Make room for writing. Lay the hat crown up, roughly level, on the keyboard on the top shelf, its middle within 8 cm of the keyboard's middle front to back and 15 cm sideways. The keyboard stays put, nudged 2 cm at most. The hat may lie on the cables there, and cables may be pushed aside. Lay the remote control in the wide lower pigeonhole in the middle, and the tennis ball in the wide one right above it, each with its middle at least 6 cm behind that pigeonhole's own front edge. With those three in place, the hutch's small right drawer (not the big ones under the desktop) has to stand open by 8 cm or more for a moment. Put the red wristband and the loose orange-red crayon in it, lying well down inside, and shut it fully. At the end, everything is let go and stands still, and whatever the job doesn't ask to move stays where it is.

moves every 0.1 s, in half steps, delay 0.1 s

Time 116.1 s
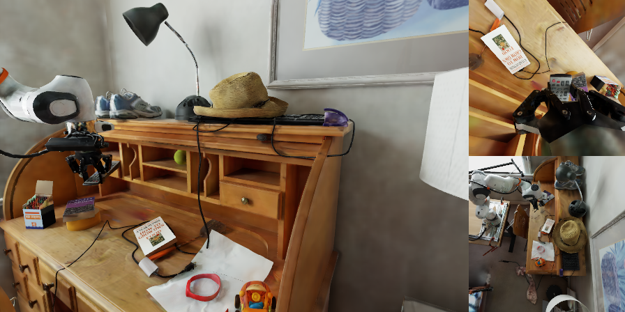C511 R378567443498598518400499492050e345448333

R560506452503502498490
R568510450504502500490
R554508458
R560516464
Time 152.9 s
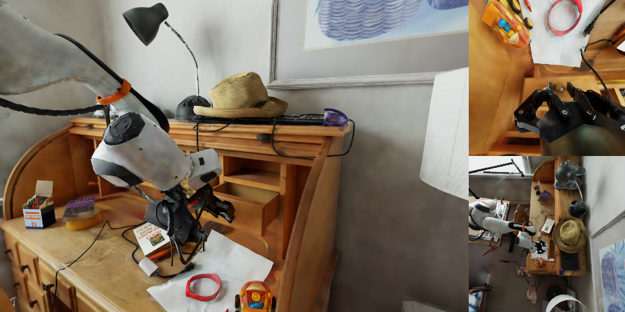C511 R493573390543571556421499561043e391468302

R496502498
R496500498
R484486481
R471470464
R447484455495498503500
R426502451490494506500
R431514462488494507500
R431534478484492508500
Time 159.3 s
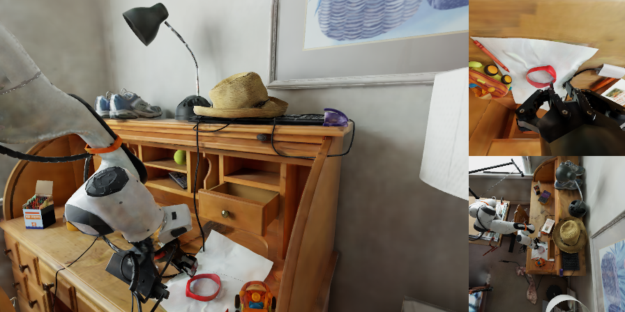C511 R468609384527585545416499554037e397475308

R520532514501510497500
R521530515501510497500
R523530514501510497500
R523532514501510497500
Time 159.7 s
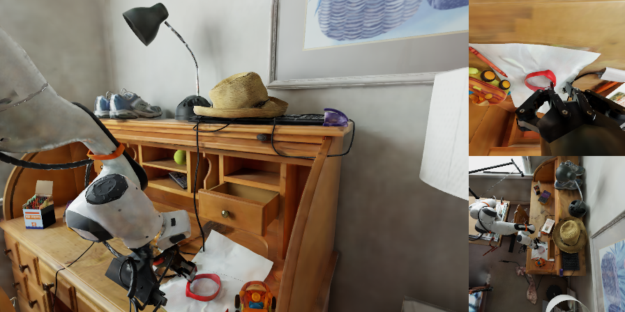C511 R468612384528585544417499555037e399477308

R523534514501510497500
R520530514501508497500
R519526512501508497500
R518522510501508497500
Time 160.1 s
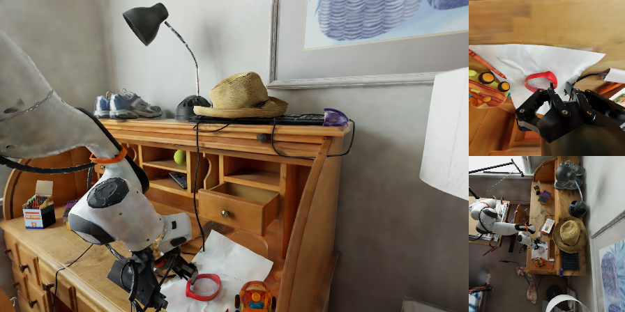C511 R469614384529585544417499556037e401479308

R516518511501506497500
R516518511501506497500
R516516511501506497500
R513516511499506498463
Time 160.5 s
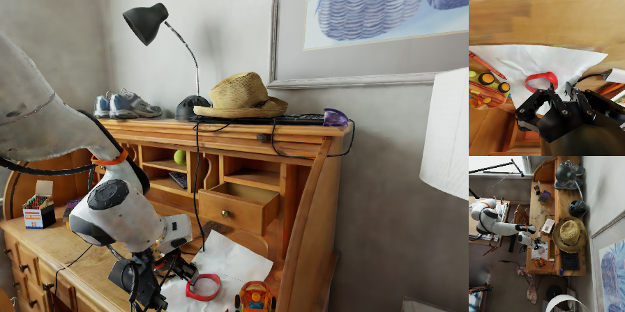C511 R470615384529585544418499557037e401481309

R510512508500504500463
R508506505500504500465
R503500501501502502475
R501498497501502502484
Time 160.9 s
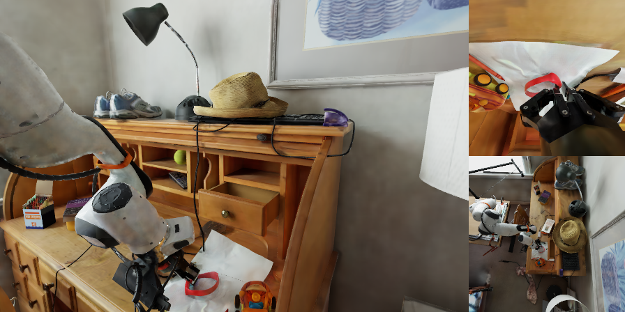C511 R471617386531585543419500558012e403483310

R497498495501500502493
R497496495500500500494
R496496498500500500495
R496496498500500500495
R496496498
R496496498
R496496498
R496496498
R496496498
R496496498
R496498498
R496498498
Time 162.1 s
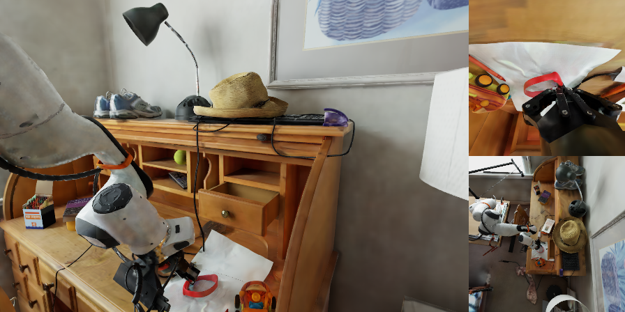C511 R471617386531585543419500559005e403483310

R497498499
hold
hold
hold
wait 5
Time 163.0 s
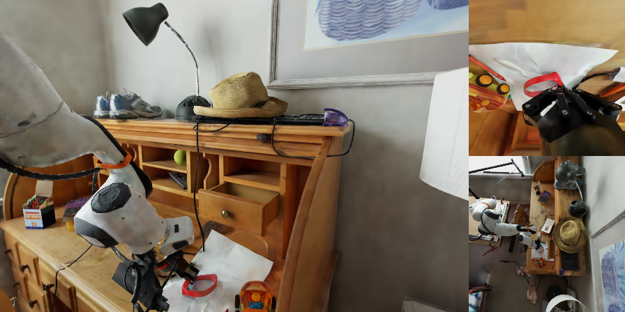C511 R471617386531585543419500559005e402482310

R499478498
R498454497
R499424494
R495402491
R499374487
R503352482501502506495
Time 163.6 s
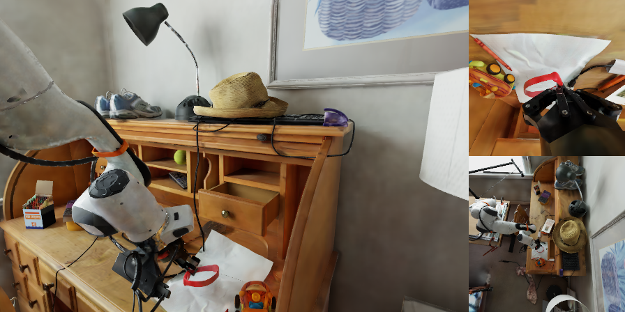C511 R473605385533584543418502558005e396473311

R509338476501502506495
R511330472501502506495
R512330477502502503495
R513332483505500501495
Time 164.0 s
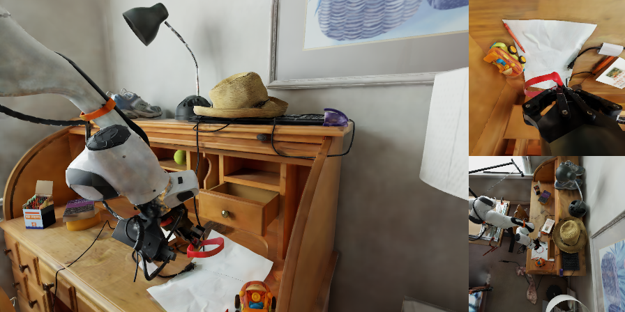C511 R477582382532584544418502557005e381459312

R514336489507498500495
R518340491512496500495
R532352511512496500495
R547364532513494499495
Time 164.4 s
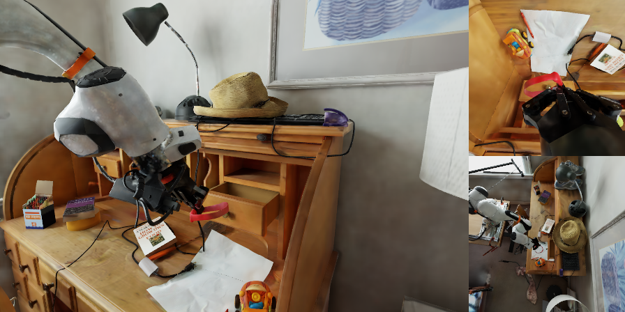C511 R479561380533582547416503555005e368451313

R556406562512496500495
R562446580509498504495
R557480576506500506495
R560502585506500506495
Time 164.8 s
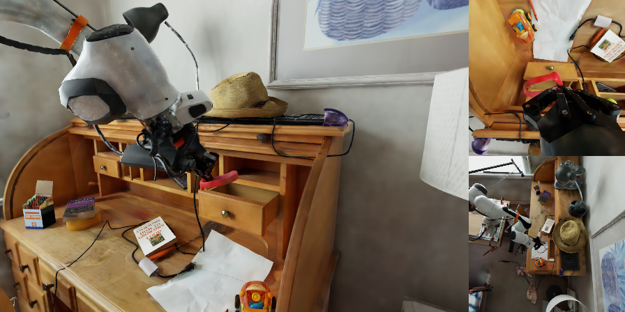C511 R485545387534579550415503552005e366450313

R567514588504500507495
R566514579504502507495
R571514583504504507495
R571514583504504507495
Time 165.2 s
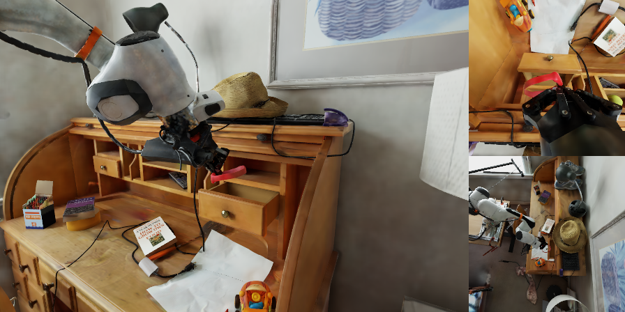C511 R490546396533580550414503552005e372453315

R568514578503502505495
R561522571503502505495
R554530559501502506495
R547534547500504507495
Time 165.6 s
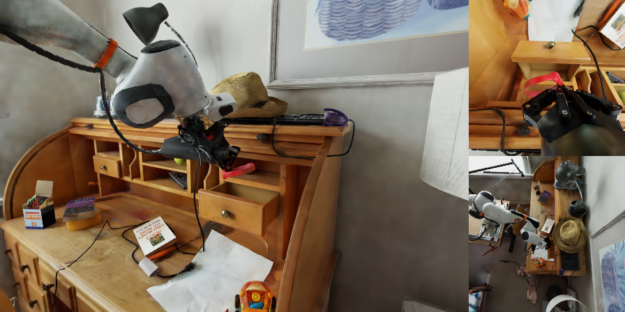C511 R497547406533580551414502552005e380459318

R542532540500504507495
R535526531500502507495
R528526523499502505495
R523528514497502507495
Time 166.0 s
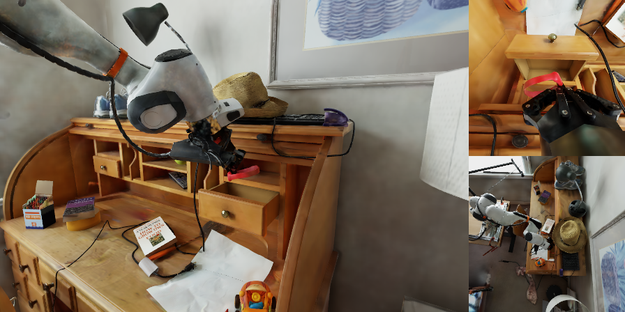C511 R499549410532580551414501552005e383462320

R521530511497504507495
R518534510497504507495
R518534510497504507495
R516530511497502507495
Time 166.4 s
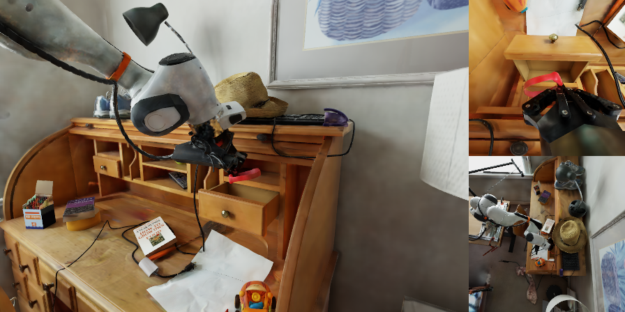C511 R500551410531581550415501552005e385463321

R516524511499502505495
R515520510
R517516509
R515516510
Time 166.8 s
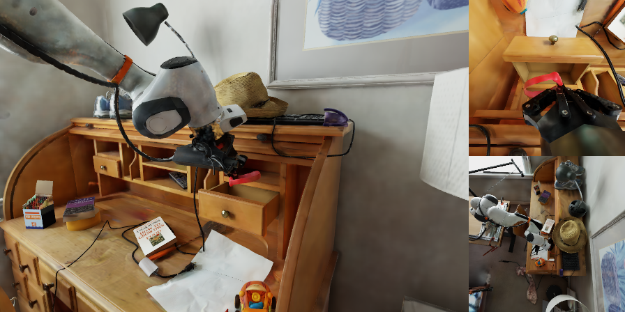C511 R500553410531581549414501552005e386464322

R517514509
R515516510
R514514508
R511510507
R508506505
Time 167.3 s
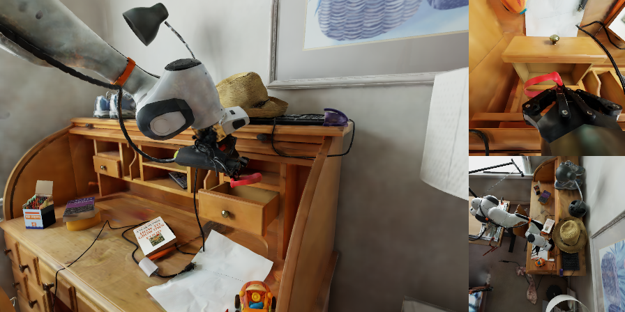C511 R501555411530582549415500552005e387466322

R504500502
hold
R497496499
R496496498
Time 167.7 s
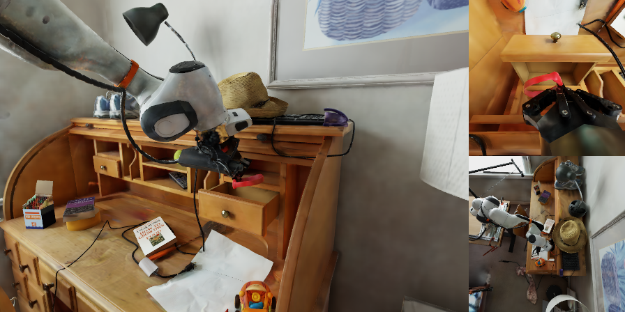C511 R502555412530582549415499553005e388467323

R496498498
R495498496
R495498496
R495498496
R495498496
R495498496
R495498496
R495500496
R495500496
R495502496
R495502496
R496502498
hold
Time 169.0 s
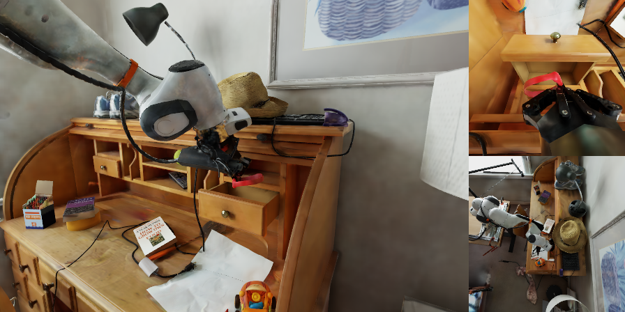C511 R502555411530582549415499553005e388467323

hold
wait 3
R502514499
R502530499498500501495
R503544501497500502495
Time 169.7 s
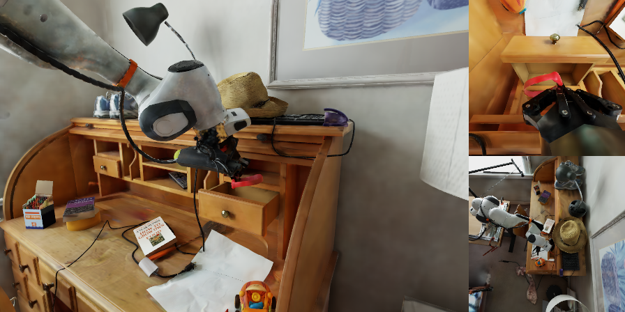C511 R501555411529582549415499553005e388466323

R504554502497500502495
R507558508496500500495
R510562513496502500495
R512558516
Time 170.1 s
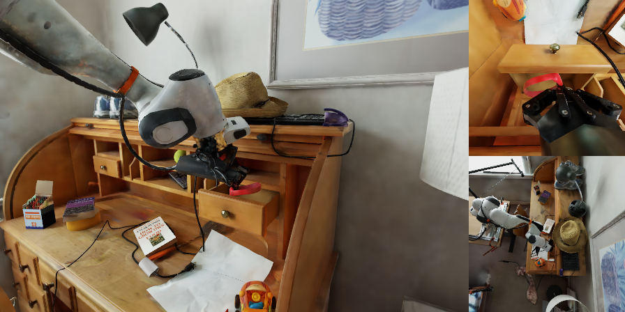C511 R500562409527584546415499552005e389467323

R515552517497502499495
R516546516
R520534514
R520530514
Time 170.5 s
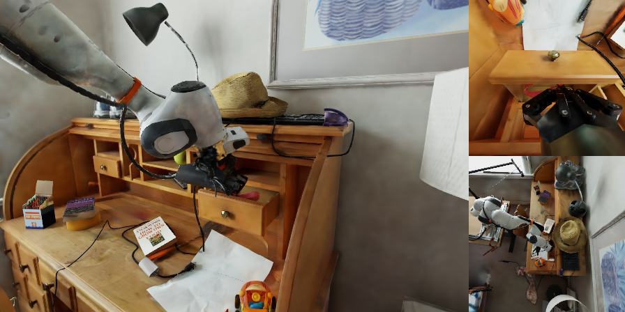C511 R499568410526586545415499552005e390469324

R520528514
R520530514499502498495
R521534515
R521536515
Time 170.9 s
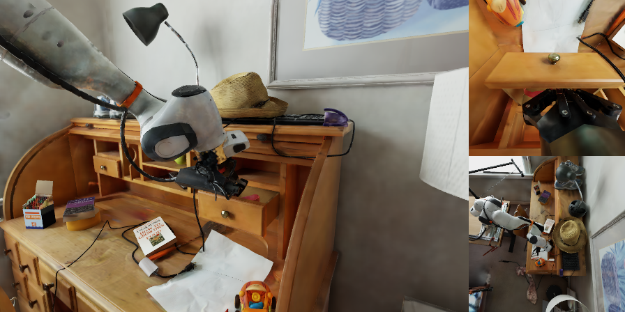C511 R499570410526586544415499553005e391471325

R521530515
R521524515
R521516515
R521514515501500497520
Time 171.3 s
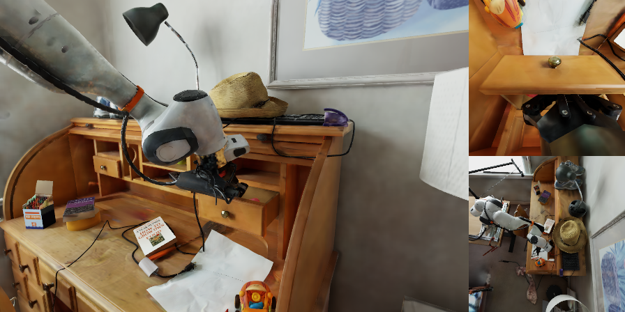C511 R499573410526586543415499553005e392472326

R521512515501500497520
R521512515501500497520
R518510515502500499511
R514508512
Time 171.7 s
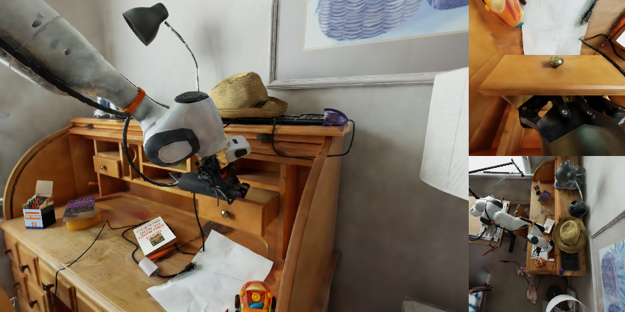C511 R500574410526586543415499553024e392473326

R510502508
R505498504
hold
R497496499
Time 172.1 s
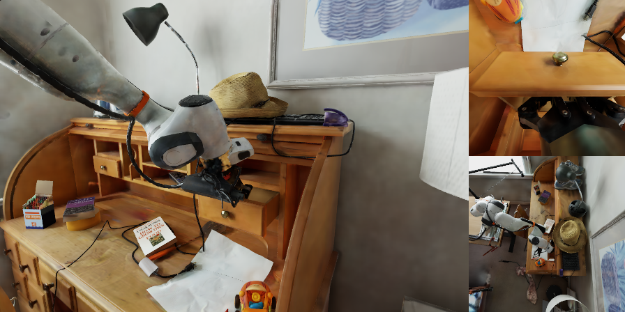C511 R502574412526586544415499553025e394475327

R496498498
R495500496
R495500496
R495500496
R495500496
R495500496
R495500496
R495500496
R495500496
R495500496
R496498498
R496498498
R496496498
R496496498
R496496498
hold
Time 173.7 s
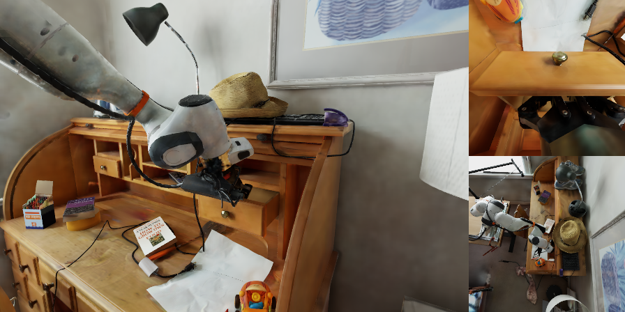C511 R502574412526586544415499552025e394475327

hold
hold
hold
hold
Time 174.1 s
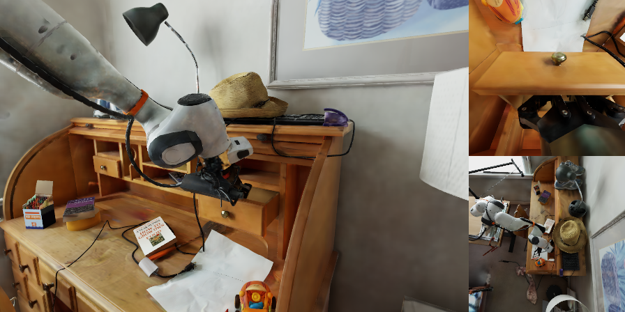C511 R502574411526586544415499553025e393474326

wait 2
R499466498503500498500
R496430493507500496500
R487400482510500494500
R478384471512500493500
R460408449509498495500
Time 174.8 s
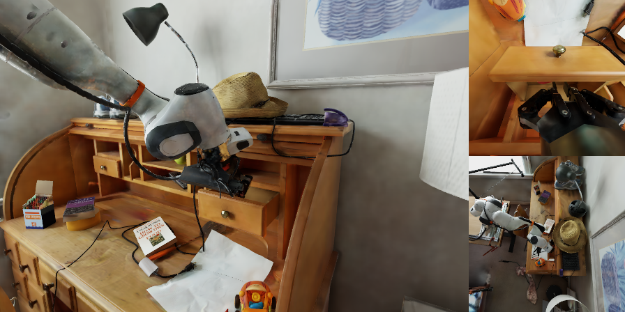C511 R502565410529584546416499554025e391470324

R445438431505496497500
R437466419
R449484438
R450494436500494496500
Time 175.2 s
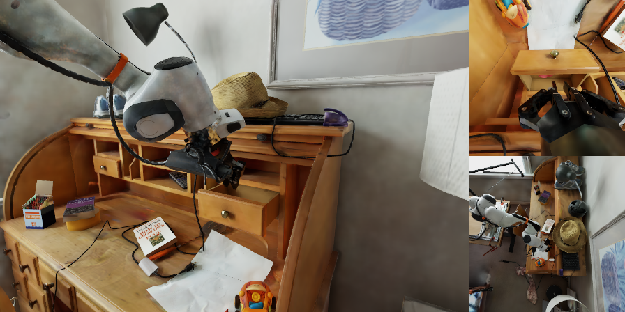C511 R497555401529582548416498555025e383461318

R451496434500494496500
R449498426501494495500
R460496438501494495500
R468508435500492493500
